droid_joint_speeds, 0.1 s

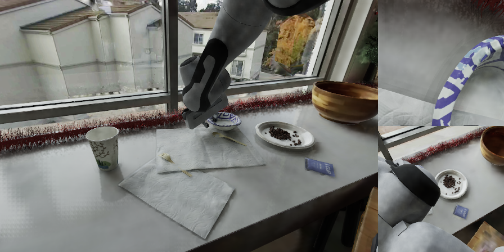R joints 10 52 -24 -96 -8 141 61, 635 -181 36, -11 -39 -91, -24 -88 41, 32. Camera 169 423 405, 62 -63 -46, -70 -71 2

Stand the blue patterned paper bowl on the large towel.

[0.01, 0.00, -0.01, 0.00, 0.01, 0.00, -0.01, 0.58]
